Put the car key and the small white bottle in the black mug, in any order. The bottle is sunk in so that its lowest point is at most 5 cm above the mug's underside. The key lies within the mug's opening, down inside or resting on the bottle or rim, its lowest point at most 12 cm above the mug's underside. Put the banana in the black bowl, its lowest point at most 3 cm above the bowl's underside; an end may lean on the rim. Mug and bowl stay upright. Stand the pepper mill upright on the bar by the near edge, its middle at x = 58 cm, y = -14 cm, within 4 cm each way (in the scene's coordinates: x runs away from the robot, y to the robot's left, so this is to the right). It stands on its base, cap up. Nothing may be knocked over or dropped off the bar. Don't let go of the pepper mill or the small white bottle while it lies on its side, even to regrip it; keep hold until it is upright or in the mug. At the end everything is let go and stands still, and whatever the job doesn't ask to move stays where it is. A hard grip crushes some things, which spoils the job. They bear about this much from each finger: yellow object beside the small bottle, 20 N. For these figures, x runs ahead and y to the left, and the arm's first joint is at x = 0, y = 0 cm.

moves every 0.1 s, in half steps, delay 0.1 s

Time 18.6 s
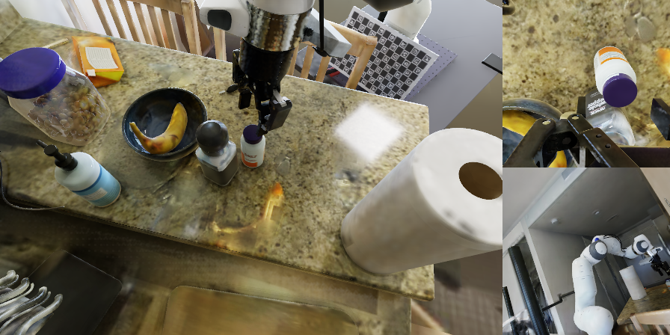C563 R501608325487599492548499412065e592526417

R491502483502506498500
R491500483504506498500
R491502485504506498500
R491500485
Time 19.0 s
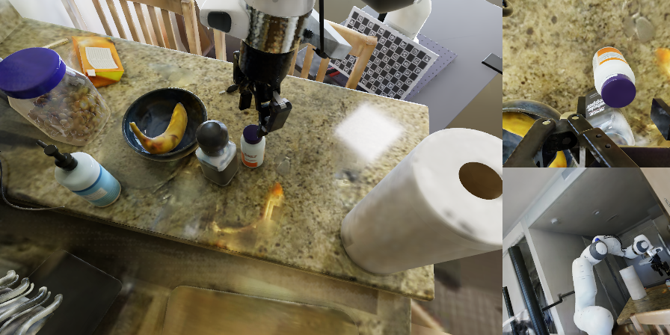C563 R501608325488599493547500412065e591527416

R491500487
R492498494
R494496500
R498496504
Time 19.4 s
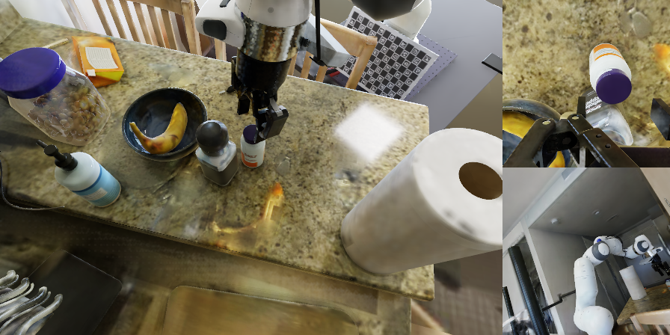C563 R500609322488599494545500411065e590528414

R500496506
R502498504
R504500504
R504500502
